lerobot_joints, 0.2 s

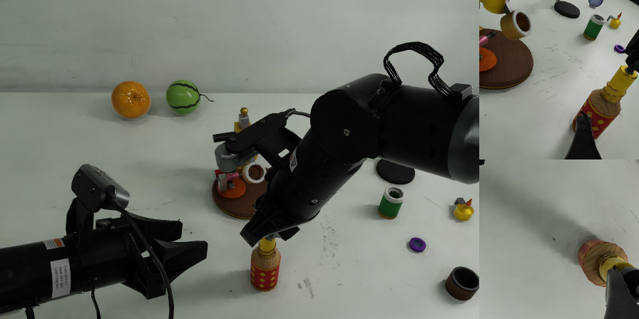R joints 38 106 -82 3 51 -8, 335 -21 130, 24 24 -94, 71 -71 0, 17. L joints -10 90 -29 64 -50 -50, 306 85 136, 49 -80 -36, -75 -59 30, 52. Camera 18 28 527, 74 -2 -67, -1 -100 1
{"right_j1.pos": 38.2, "right_j2.pos": 106.1, "right_j3.pos": -81.9, "right_j4.pos": 2.8, "right_j5.pos": 51.1, "right_j6.pos": -8.0, "right_grip.pos": 17, "left_j1.pos": -10.2, "left_j2.pos": 89.8, "left_j3.pos": -29.5, "left_j4.pos": 64.2, "left_j5.pos": -50.3, "left_j6.pos": -50.0, "left_grip.pos": 52}

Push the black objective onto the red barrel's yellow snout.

{"right_j1.pos": 38.1, "right_j2.pos": 106.4, "right_j3.pos": -81.8, "right_j4.pos": 3.2, "right_j5.pos": 50.9, "right_j6.pos": -8.1, "right_grip.pos": 0, "left_j1.pos": -10.2, "left_j2.pos": 89.8, "left_j3.pos": -29.5, "left_j4.pos": 64.2, "left_j5.pos": -50.3, "left_j6.pos": -50.0, "left_grip.pos": 52}
